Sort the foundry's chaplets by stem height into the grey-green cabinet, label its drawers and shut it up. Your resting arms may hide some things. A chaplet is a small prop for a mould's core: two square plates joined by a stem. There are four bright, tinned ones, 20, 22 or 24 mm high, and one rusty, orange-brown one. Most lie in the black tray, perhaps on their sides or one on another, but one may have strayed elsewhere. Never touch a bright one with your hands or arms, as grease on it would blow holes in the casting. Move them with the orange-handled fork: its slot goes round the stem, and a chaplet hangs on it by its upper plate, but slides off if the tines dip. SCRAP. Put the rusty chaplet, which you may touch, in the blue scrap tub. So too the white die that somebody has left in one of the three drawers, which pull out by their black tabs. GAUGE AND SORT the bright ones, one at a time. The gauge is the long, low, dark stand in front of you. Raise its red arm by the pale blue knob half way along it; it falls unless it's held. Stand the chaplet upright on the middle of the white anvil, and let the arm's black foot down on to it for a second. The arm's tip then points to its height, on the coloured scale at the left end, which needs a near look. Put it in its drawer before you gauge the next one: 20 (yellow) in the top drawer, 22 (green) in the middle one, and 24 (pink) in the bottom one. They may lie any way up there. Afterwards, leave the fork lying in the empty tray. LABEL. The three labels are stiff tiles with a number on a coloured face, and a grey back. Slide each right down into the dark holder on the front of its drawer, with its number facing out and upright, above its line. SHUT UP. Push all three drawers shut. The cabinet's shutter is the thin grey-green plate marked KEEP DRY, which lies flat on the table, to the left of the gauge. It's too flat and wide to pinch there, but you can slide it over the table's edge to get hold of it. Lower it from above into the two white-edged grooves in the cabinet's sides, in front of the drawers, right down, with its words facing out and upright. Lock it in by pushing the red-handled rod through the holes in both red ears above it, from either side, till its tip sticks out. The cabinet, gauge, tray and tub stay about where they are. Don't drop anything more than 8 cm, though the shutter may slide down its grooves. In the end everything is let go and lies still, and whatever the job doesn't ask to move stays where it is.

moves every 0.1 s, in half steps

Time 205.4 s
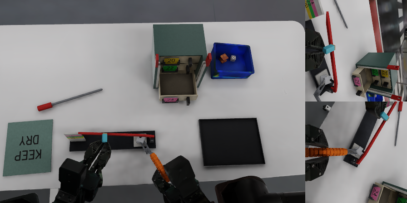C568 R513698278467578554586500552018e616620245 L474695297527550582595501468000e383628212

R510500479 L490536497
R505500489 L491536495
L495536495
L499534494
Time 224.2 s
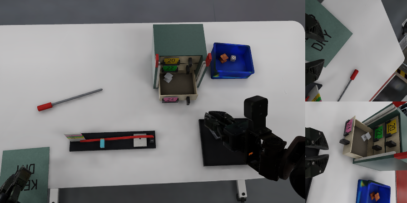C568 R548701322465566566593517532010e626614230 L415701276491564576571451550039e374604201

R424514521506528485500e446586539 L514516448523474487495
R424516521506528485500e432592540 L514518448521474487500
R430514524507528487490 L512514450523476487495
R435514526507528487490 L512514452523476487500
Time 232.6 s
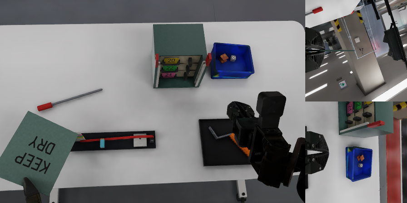C568 R567683322496565576600501504000e631607223 L434670269467478592542409493003e415648167

R556478463 L534478518498518518498e492484483
R556480463 L528480517498518520498
R558480459 L528478519498518520498
R556480459 L529478521498518520498e491480479
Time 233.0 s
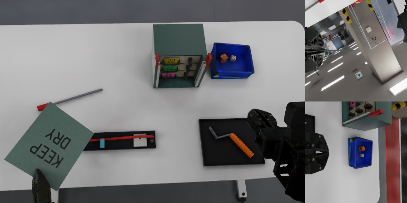C568 R578679315496564577600501504000e635594215 L442665273484475596553416487003e412645166

R533490476 L537474526499520524498e489476477
R511500493 L540468529499522526498
L522480519500514516498
L525480521500514516498
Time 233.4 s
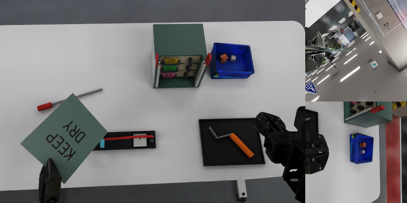C568 R581678313497565576600500504000e635589212 L449660278501475597562424480003e408641165

L546474529497522523498
L529474523500516516498
L527476525502514516498
L544476533499520522498
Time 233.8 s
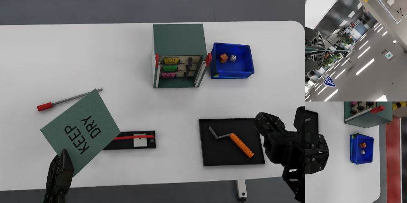C568 R580678313497565576600500504000e635590212 L458657283518479596569433472003e401638169

L529474527502516518498
L531474526502516516498
L546476535499522522498e464480535
L532472528502516518498
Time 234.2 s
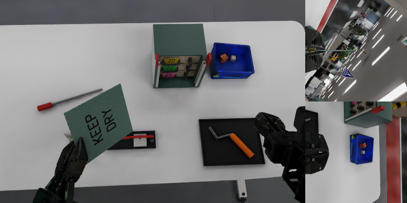C568 R580678313497565576600500504000e635590212 L466654288533483593572441464003e394635175

L528472531502514516498
L545476537499520522498
L532472530504516516498
L532470532504516516498
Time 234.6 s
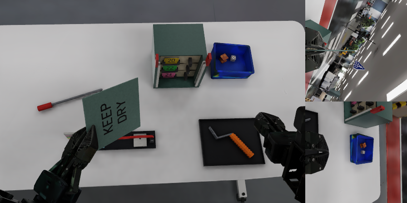C568 R581678313497565576600500504000e635590212 L474650295547489587574452454003e388631183

L545480539499520522498
L532470532502516516498
L532470534504516516498
L545478541501522522498
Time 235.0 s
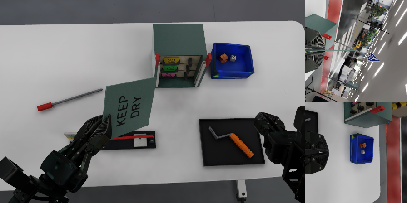C568 R581678313497565576600500504000e635590212 L483648301560498580573461444003e383628193

L532470534504516516498
L533466536504516516498
L545478543499520522498
L531470537504514516498
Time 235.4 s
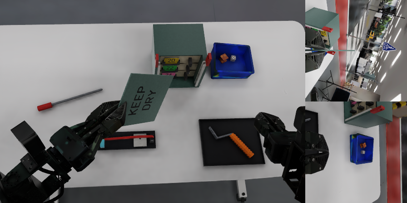C568 R581678313497565576600500504000e635590212 L491645308570508571570471435003e382627204

L533464538506516515498
L546478545501522522498
L531470541504514514498
L531468543504514514498
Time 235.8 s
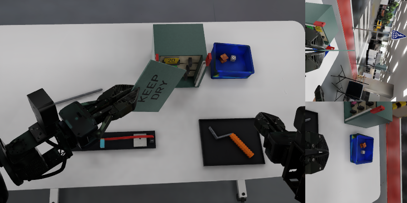C568 R581678313497565576600500504000e635590212 L498642314577518561564479426003e385630216

L546482545499522522498
L531474541504514514498
L531468543504516514498
L544486545499524522498
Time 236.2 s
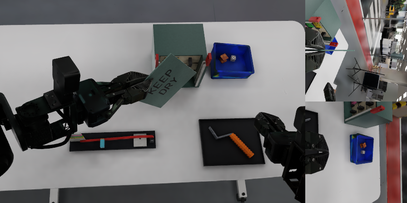C568 R581678313497565576600500504000e635590212 L506641321582530549554487417003e391630232

L531474539502514514498
L529474541502514514498
L541488543499522522498
L547476557501526526498
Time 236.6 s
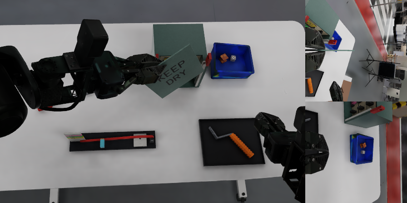C568 R581678313497565576600500504000e635590212 L513638328583543536542493410003e401625250

L547476555501526526498
L543480553501526526498
L540486548499524526498
L524490533500514516498
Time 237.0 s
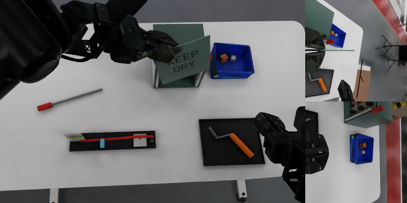C568 R581678313497565576600500504000e635590212 L521636337579557520526498403003e414611267

L519492528502512514498
L519498528500514516498
L525492527500514516498
L517494520501510510498
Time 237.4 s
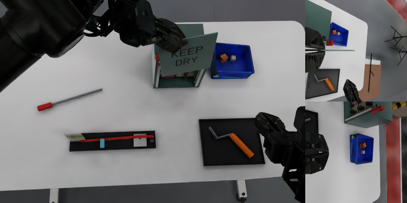C568 R581678313497565576600500504000e635590212 L524636341575565513517500401003e422603273

L512496517501508508498
L510498515499508510498
L514496516501508510498
L512496517501508508498
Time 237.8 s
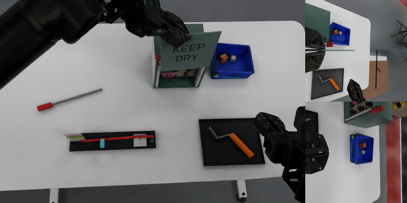C568 R581678313497565576600500504000e635590212 L526636344571571507510501400003e429597276

L512498515499508508498
L512498515501508508498
L509498511500504504498
L503498506
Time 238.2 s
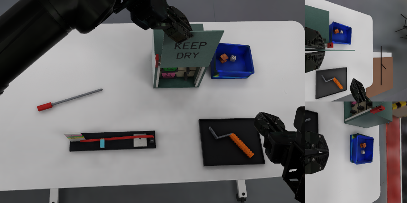C568 R581678313497565576600500504000e635590212 L528636346568573504505500400003e434593277

hold
L504498502
L504498502
L504498500
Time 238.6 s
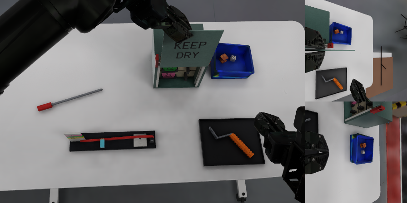C568 R581678313497565576600500504000e635590212 L528636346568574504505500400003e435593277

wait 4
L502500502500514500498
L502500504500526500498
L496508519502516502498
L493508527
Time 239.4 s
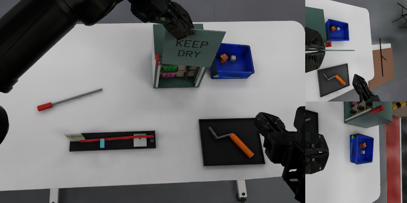C568 R581678313497565576600500504000e635590212 L528635348568573496493501400003e439592278

L488506516
L482504504
L485506506500492500498
L491508509498484500498
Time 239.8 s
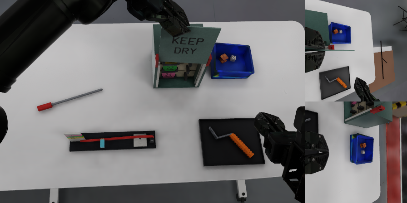C568 R581678313497565576600500504000e635590212 L526636350568573499498501400003e439592278

L499508506498486500498
L499508506500486500498
L498514504500492500498
L500518498
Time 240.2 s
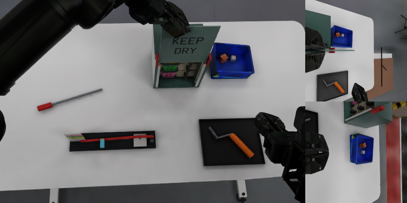C568 R581678313497565576600500504000e635590212 L527638351568573504505501400003e437594278

L500514500
L498514502
L498516502
L498516500
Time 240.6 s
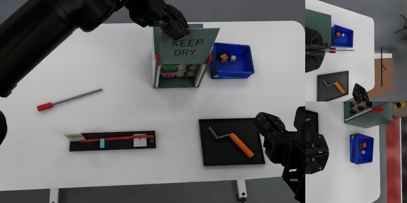C568 R581678313497565576600500504000e635590212 L527640351568573504505501400003e437595278

L500516502
L498516502
L498520502e498498500
L498514502
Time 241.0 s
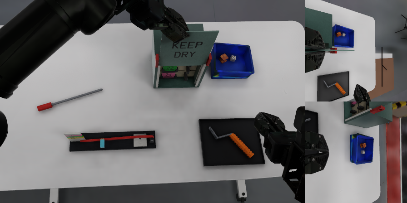C568 R581678313497565576600500504000e635590212 L527643351568573504505501400003e437595278

L496506500
hold
hold
L496502502
L496502502
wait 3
L498530500
L498560500
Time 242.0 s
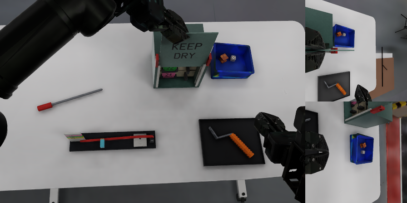C568 R581678313497565576600500504000e635590212 L527644351568573504504501400003e437596278

L498568500
L498568500
L500570500
L500566500
